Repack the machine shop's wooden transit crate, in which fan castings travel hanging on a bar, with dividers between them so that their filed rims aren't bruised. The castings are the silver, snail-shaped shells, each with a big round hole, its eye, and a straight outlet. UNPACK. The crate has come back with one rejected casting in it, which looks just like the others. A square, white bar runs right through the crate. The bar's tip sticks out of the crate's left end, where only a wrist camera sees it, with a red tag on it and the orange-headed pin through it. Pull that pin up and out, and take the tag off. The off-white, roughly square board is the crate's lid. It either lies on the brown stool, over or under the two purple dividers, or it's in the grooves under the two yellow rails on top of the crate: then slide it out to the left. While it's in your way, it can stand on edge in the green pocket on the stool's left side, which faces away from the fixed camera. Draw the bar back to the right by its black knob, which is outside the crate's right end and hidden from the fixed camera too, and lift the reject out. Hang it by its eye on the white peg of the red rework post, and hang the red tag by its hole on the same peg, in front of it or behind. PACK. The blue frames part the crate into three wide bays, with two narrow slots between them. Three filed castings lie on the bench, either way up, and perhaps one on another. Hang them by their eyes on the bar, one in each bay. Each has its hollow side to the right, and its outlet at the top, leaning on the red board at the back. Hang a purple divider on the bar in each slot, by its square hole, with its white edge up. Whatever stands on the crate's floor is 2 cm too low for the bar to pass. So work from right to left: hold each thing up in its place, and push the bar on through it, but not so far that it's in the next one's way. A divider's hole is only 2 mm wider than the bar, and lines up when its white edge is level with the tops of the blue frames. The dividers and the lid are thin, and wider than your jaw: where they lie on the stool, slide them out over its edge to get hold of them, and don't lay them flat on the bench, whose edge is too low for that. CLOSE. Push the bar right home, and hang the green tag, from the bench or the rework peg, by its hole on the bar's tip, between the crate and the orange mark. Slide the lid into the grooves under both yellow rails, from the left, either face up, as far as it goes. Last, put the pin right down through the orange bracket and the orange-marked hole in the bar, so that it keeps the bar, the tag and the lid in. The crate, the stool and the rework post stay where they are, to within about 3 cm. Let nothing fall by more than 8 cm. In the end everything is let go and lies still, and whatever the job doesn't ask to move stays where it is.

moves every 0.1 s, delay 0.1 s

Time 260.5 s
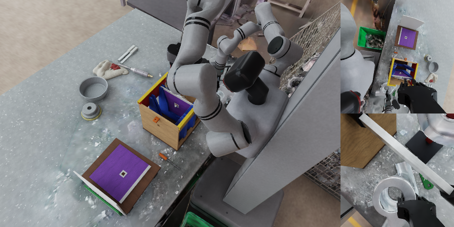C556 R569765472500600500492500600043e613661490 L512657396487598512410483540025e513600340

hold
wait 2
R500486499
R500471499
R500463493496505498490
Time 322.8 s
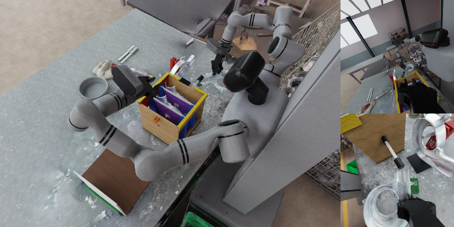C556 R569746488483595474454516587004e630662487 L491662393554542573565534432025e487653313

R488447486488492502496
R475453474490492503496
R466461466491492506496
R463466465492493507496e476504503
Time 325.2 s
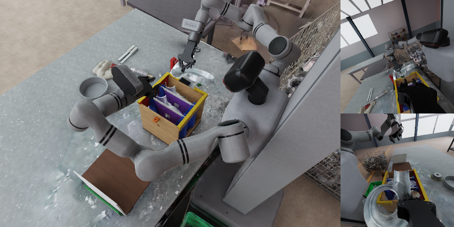C556 R514699441463564433417510555004e593662486 L491662393554542573565534432025e487653313

R482487483497498506496
R478484480497497508496
R474481477497497511496
R482487484498498507496
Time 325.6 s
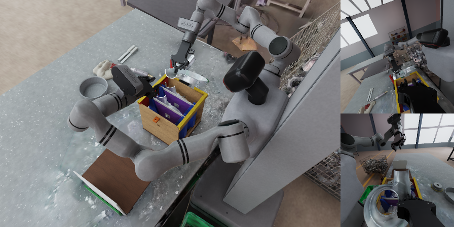C556 R506693434459558429415502552004e588664484 L491662393554542573565534432025e487653313

R483488483499498506496e487506492
R478485479499498507496e484506491
R477483475498498508496
R483487482498499506496
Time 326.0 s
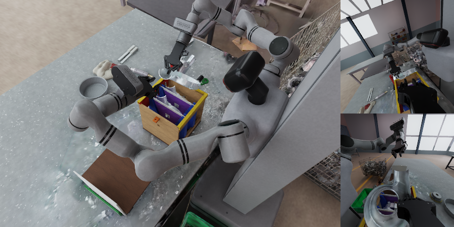C556 R497688427455553428414495550004e583665481 L491662393554542573565534432025e487653313

R486490485499499505496
R487491486499499504496
R488490487499499504496
R490492490499499503496
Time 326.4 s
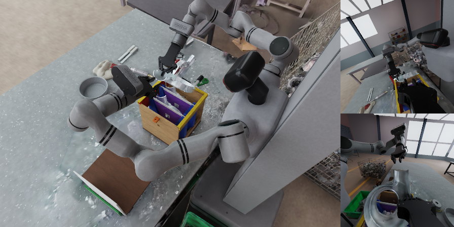C556 R492685422453549427413490549004e579666479 L491662393554542573565534432025e487653313

R492493491499500503496
R493494493
R495495494499499502496
R495495494
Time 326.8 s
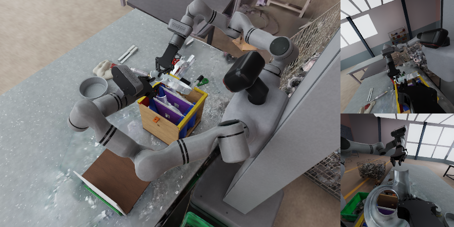C556 R489683420452547426413488549004e577666478 L491662393554542573565534432025e487653313

R495495493499500502496
R495495494
R497497496
R498497498
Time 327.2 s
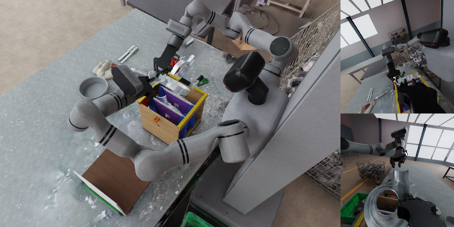C556 R488682418451546426414487549004e576666477 L491662393554542573565534432025e487653313

R499498499
hold
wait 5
L505504507501501501500
L508508513501502501500
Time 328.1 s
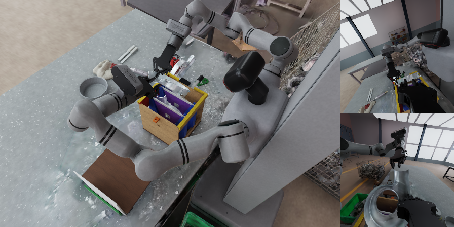C556 R488682418451546426414487549004e576665477 L491663394554542573565535432025e487654313

L506507510
L505506508500501500500
L507505509
L507506509500501500500
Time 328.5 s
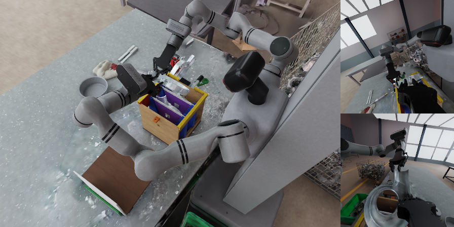C556 R488682418451546426414487549004e576665477 L494665398555541573563536432025e487656314

L504505505
L503504504
L503503505
L504504505
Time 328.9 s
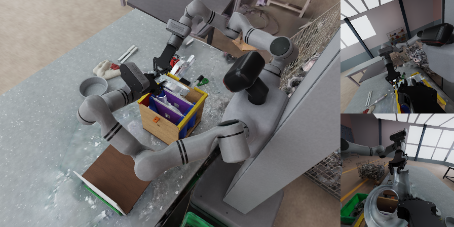C556 R488682418451546426414487549004e576665477 L495666400555541572563536431025e487658315

L504504505
L504504505
L503504504
L501503502
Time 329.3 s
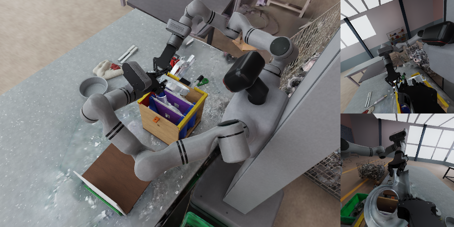C556 R488682418451546426414487549004e576665477 L497667402555541572563536431025e487659315

L500502500
hold
hold
L500500500500500500475
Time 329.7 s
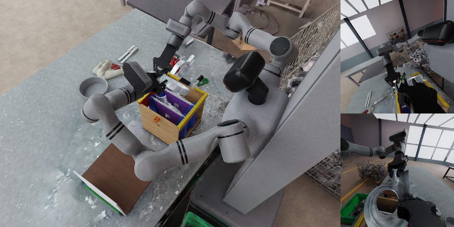C556 R488682418451546426414487549004e576665477 L497667402555541572563536431025e487659315

L500500500500500500475
L500501500500500500485
L501501500500500500495
L500501500500500500495
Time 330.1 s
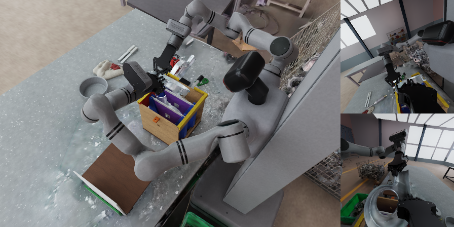C556 R488682418451546426414487549004e576665477 L497667402555541572563536431006e487659315

L500500500500500500495
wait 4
R500500500500500501518
R500500500500500501518
R500501500500500500514
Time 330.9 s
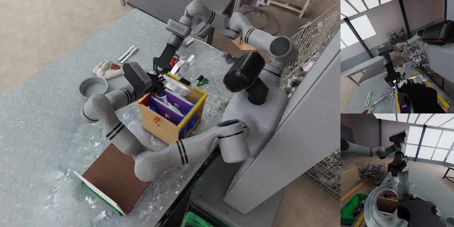C556 R487681417451545426414486549018e576666477 L497668402555542572563536431006e487659315

R501503501
R501503501
R501503501
R501503501
R508497512
R516491523
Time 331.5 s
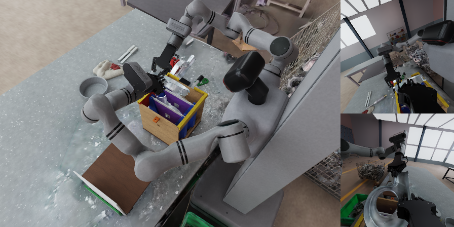C556 R489680418451545425413486548020e577665478 L497668402555541572563536431006e487659315

R518488530502500499500
R520502529504501497500
R522513528506501496500
R524520529506501494500
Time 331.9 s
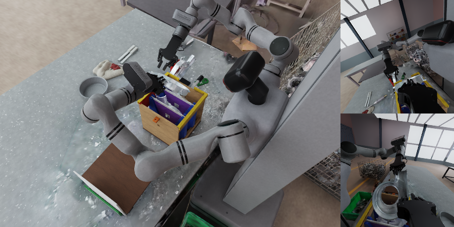C556 R496679429452549427413487548020e582662481 L497667402555541572563536431006e487659315

R515513519504501496500
R514516517505502496500 L499503499496500503495
R518523519506501495500 L498506499492500505495
R521529524508502493500 L497507498490500507495
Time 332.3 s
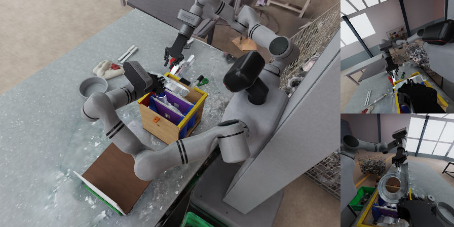C556 R503685436454556431413488549020e587662484 L497669402554547570562534430006e487657316

R515520517506502495500 L498504498493500505495
R515520516506501495500 L498504498493500505495
R518526518507501493500 L497507498490499506495
R522530521508502492500 L497507498489500508495
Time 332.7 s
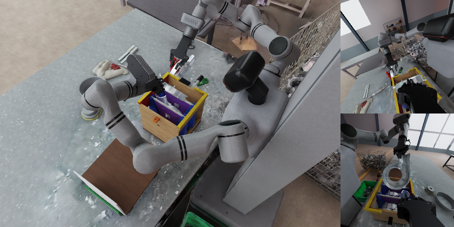C556 R509694442457565437413491549020e591662486 L496671402550558564561530426006e486651318

R515520515506502495500 L498504498493500506495
R516520516506501495500 L498504498493500505495
R520524519507501493500 L497507497491499506495
R525528523508502492500 L496506498490500507495
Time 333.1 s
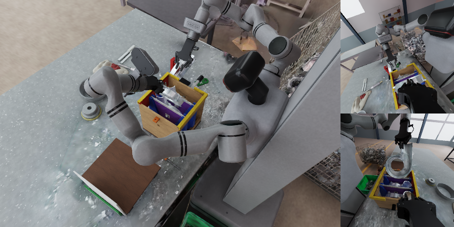C556 R516702448462573443414493550020e595662487 L495673401545569557559525423006e486646321

R517518516506502494500 L497504498493500505495
R518517517506501495500 L498505499493500505495
R522519521507501494500e510503502 L497509498490500506495
R527523525507502492500e512504502 L497509498489500507495
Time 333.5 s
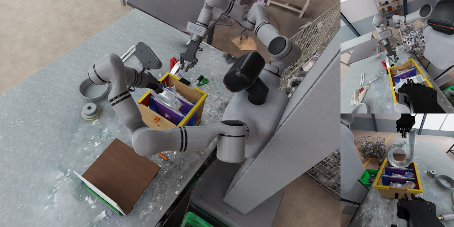C556 R523709455466580451414495551020e599662488 L494675401539578548557520420006e486641326

R518515517505501495500 L498505499493500505495
R519514518505501496500 L500511501493500505495
R524516522506501495500 L500518503491500505495
R529519527506502493500 L500520504490500506495
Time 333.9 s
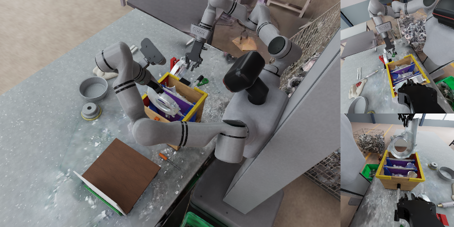C556 R531715462471585457415497552020e603662489 L494680401534586539556515419006e486638331

R520512519504502495500 L500513503493500504495
R520512519505502496500 L500517503495501502495
R524515522506501495500 L499525504495500501495e499504507
R529518527506502494500 L499530505494500501495e499507508
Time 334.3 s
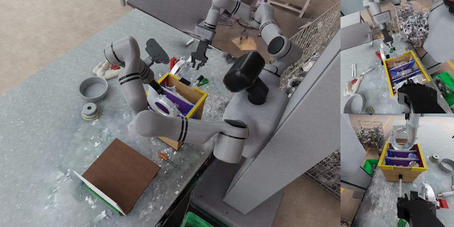C556 R539720469475589463415498553020e608662489 L494688403531590531556509418006e486639335

R520512519504501496500 L500519503496501501495
R520516516505502495500 L500520502498501500495
R523522517506502495500 L498526502498500499495
R527526520507503494500 L497532500497500498495
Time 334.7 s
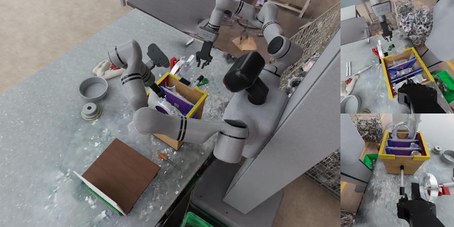C556 R548727477480593470417500555020e613662489 L494698405532591527556506417006e486643338

R518517514504502496500 L497520500
R508521501504502497500 L497521499498500498495
R502528492505503496500 L497525500498500498495
R502531488505502496500 L497529499497499498495
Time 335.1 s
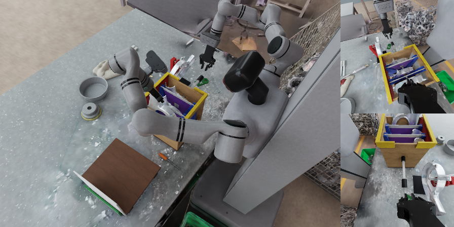C556 R550736477483596477419500559020e616665489 L493707406534591525556502417006e485648339

R501523492504501498500 L498521499
R502512496 L498518499498500499495
R502505500e499507498 L498517499
R502502501 L498516499498500499495
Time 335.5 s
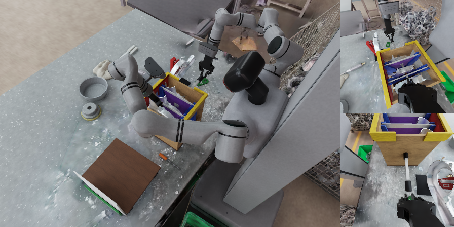C556 R550740475484596479420499559020e615668488 L493713406535590524556500417006e485651340

R503503501 L498513498
R503502502 L498511498
R503502502 L498509498499500499495
R503502501 L498509498
